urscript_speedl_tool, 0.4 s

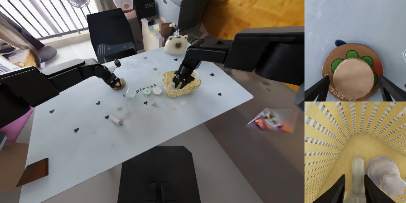R 148 471 362, -23 94 -25, -70 2 71, 27. L -241 474 415, 24 94 24, 70 0 -72, 72. Base. Camera 502, -2 87 50, 100 2 0

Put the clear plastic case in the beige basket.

speedl(in_tool([0.087, 0.031, -0.116, -0.09, 0.06, 0.11]), a=5) # right
rq_move(184) # right
speedl(in_tool([-0.021, 0.039, -0.062, -0.10, 0.01, 0.25]), a=5) # left
rq_move(69) # left
set_base([0.000, 0.000, -0.002])
